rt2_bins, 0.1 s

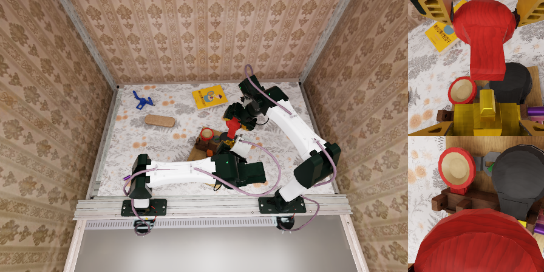R 297 -100 242, 19 40 -90, -28 -85 -44, 67. L 168 -67 274, 87 -8 -48, -29 -88 -38, 33. Camera -169 16 958, 49 2 -87, -1 -100 -3

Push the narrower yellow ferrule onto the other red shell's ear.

0 128 128 128 128 128 128 181 129 127 127 129 128 128 255
